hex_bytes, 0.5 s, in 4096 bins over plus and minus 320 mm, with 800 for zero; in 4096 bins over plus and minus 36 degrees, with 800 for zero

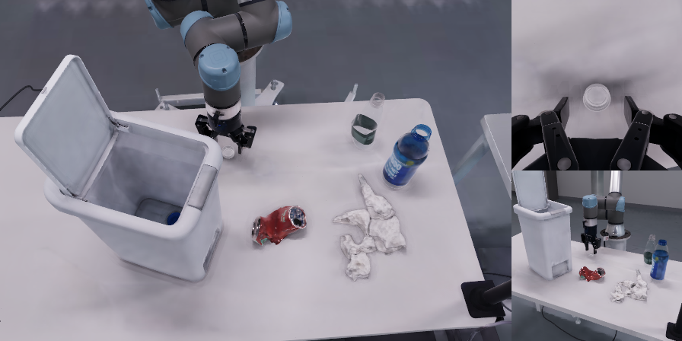R -66 920 568, 0 100 0, -96 0 26, 62. Camera 953, 0 88 48, 100 0 0

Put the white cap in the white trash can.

7FC80384F800800800493
